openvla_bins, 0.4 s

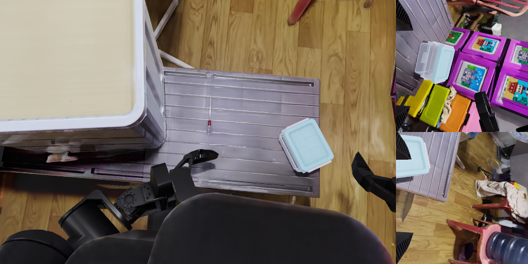R 381 33 638, -15 -67 73, 98 -19 3, 92. L 76 94 685, 93 -26 26, 35 84 -42, 94. Camera 832, 0 -19 -98

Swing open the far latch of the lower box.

90 109 152 100 135 121 210 128 128 128 128 128 128 255
